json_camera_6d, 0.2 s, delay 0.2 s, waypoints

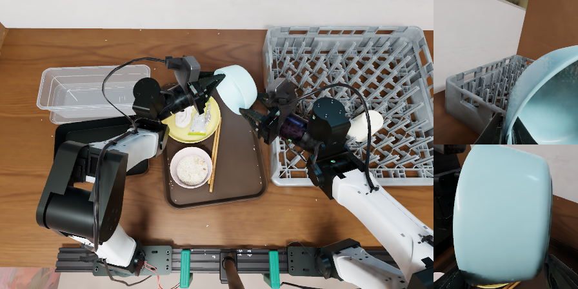R 80 -92 622, -75 -51 43, 66 -66 36, 53. L 7 -163 648, 87 -48 12, 48 74 -47, 6. Camera 786, 0 -32 -95
{"right": {"position": [0.080, -0.092, 0.622], "rotation": [-0.100, -0.546, -0.832, 0.659, -0.663, 0.355], "gripper": 0.053}, "left": {"position": [0.007, -0.163, 0.648], "rotation": [-0.135, -0.464, -0.875, 0.478, 0.743, -0.468], "gripper": 0.006}}

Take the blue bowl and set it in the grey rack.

{"right": {"position": [0.080, -0.097, 0.614], "rotation": [-0.079, -0.524, -0.848, 0.658, -0.667, 0.351], "gripper": 0.012}, "left": {"position": [0.010, -0.160, 0.654], "rotation": [-0.126, -0.472, -0.872, 0.472, 0.745, -0.472], "gripper": 0.000}}
